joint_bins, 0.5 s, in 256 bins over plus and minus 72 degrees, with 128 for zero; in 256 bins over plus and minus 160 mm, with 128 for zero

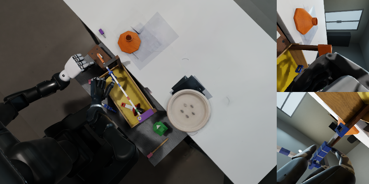R joints -77 -6 106 4 -113 -2 41, 446 149 95, 99 15 -2, -13 75 -64, 30, tips -11 84 178, -16 134 188, -23 87 125, -40 84 125, -57 84 116. L joints -4 25 -13 -4 74 5 42, 420 240 145, 91 -35 -22, 20 -10 97, 0, tips 21 106 167, 22 136 171, 26 104 118, 46 107 114, 62 108 107. Camera 437 -63 1102, 6 8 -100, 80 -61 0

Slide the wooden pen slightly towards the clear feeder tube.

137 126 120 107 135 129 153 106 128 128 128 128 129 128 128 128 128 128 128 128 128 128 128 128 128 128 128 128 128 128 0 128 128 128 128 128 128 128 128 128 128 128 128 128 128 128
